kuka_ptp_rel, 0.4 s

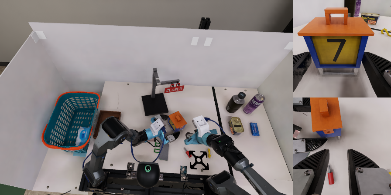R joints 26 52 -33 -3 41 7, 220 -183 127, 51 23 -83, 40 -92 -1, 33. L joints -46 117 -37 18 -61 -4, 296 -89 50, 49 -84 -25, -87 -50 -1, 96. Camera -142 44 952, 57 2 -82, 6 -100 1

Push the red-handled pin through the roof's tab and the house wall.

R: PTP_REL {A1 5.43, A2 -4.79, A3 7.36, A4 -0.29, A5 1.70, A6 0.40}
R: GRIP(33.9)
L: PTP_REL {A1 -0.22, A2 -0.03, A3 0.09, A4 -0.49, A5 -0.11, A6 0.69}
L: GRIP(41.6)
